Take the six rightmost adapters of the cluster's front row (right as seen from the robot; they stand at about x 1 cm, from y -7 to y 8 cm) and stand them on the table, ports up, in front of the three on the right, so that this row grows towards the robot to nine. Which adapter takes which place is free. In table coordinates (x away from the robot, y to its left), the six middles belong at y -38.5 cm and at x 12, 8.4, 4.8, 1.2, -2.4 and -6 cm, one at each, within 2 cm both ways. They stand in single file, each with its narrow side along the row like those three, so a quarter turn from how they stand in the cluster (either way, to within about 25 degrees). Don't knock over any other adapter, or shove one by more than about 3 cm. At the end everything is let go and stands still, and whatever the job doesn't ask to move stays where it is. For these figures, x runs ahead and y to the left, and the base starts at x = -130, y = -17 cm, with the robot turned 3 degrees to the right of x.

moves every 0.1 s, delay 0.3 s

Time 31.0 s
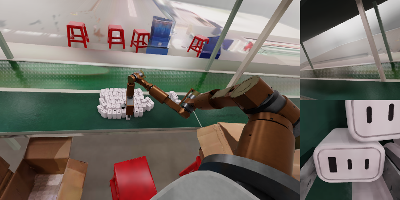C542 R491687416500600500488500599044e565621376 L317568282440476576568534565084e349622151 E460545

R499473499
R500462499
R506464502500502501500
R513471505500504501500
R529480512500510500500
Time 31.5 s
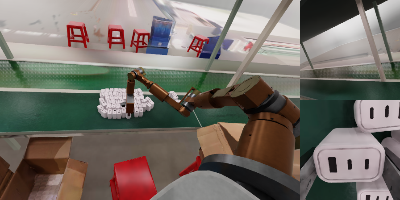C542 R491677415500600499488501599044e567620378 L317568282440476576568534565084e349622151 E460545

R544487517500515499500
R557494522500521499500
R562497525501526500500
R565501525500530500500
R565501525500532500500
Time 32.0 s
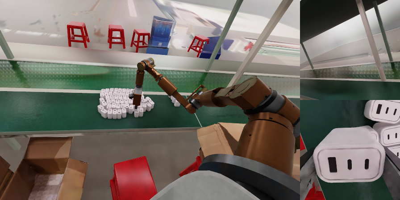C542 R508666422499600499511501599044e578618380 L317568282440476576569534565084e349622151 E460545

R565501524500533499500
R565501524500534499500
R565501524500534500500
R565501525499533500500
R564502524499531499500
